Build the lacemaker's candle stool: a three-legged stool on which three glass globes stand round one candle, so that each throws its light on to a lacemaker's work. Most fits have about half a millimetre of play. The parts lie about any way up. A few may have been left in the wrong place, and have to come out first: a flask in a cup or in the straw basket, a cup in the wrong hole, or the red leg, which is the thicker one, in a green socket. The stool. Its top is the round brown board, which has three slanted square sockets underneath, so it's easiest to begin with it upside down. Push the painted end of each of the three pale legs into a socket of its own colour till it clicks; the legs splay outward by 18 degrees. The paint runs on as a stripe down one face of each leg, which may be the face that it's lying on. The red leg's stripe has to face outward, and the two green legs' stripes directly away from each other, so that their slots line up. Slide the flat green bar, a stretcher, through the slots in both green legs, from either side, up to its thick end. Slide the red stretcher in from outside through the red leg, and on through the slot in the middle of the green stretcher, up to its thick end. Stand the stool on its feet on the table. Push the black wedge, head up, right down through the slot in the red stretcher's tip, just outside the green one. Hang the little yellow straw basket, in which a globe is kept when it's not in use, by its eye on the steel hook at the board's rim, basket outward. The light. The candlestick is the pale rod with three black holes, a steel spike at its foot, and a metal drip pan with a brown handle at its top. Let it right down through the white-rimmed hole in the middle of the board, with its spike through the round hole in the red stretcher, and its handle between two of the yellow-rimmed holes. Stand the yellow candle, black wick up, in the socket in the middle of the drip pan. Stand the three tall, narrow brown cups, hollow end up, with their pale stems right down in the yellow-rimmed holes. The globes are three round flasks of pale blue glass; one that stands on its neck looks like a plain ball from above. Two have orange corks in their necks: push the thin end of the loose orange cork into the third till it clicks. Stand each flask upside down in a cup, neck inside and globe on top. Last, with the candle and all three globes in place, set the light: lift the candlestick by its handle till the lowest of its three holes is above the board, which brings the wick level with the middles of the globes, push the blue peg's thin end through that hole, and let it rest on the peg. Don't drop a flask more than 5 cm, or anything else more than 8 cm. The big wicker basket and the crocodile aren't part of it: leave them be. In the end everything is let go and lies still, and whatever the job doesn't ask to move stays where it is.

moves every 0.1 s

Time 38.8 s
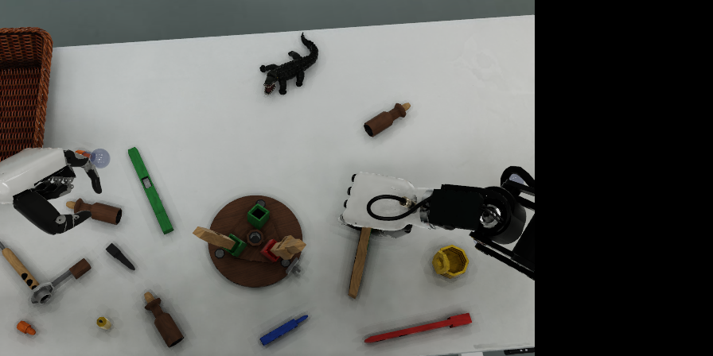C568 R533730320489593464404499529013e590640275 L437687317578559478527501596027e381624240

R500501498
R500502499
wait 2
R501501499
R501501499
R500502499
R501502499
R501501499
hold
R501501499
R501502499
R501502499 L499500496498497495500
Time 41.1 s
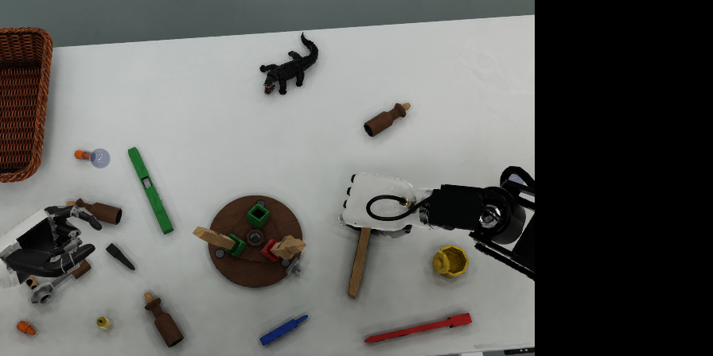C568 R533730320489592464404499529013e590640275 L439685304595471510504544590027e380633229

L510502486478491476500e502511486
L512501487477492476500e502510486
L513502487476492476500
L514500489477492476500
L514500490477493476500
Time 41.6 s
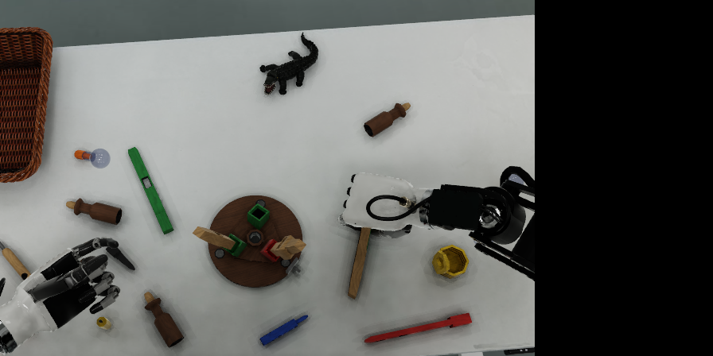C568 R533730320489592464404499529013e590639275 L445685299571445543518574565027e381637224

L516499492477494477500
L517498493477494477500
R500494499 L517498494476494477500
R500486499 L518499494476495478500
R496471508501499501491 L520498496477496478500
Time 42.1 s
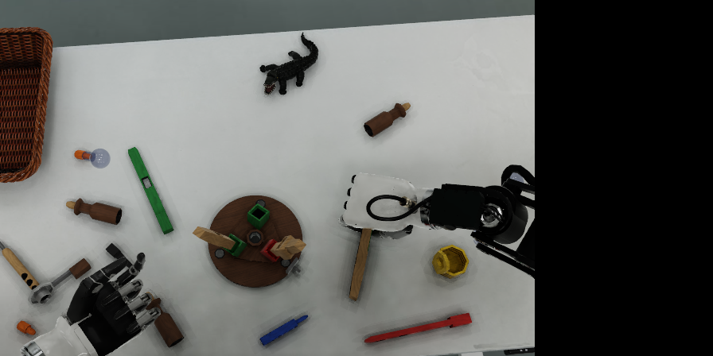C568 R532727319489592463404500528013e591637276 L453684297540448575546582533027e382638222

R492461516 L520498497476495477500
R482455528503498502491 L521497498476495477500
R475453534503497502491 L523497497476496478500
R469452536503497502491 L524498499476496477500
R465452535504497502491 L524497500476496477500
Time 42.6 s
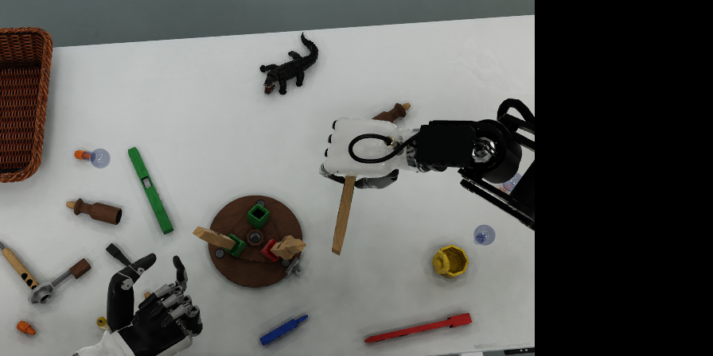C568 R522705333489593465403498525013e587628282 L463684296514477596576565504027e384642223

R461452530504496502491 L525496501477496477500
R457452525504495503491 L526496501477496477500
R452456514505495503491 L527496503476496478500
R449460505505495503491 L528496503476496478500
R449470487505494503491 L530495505477496478500
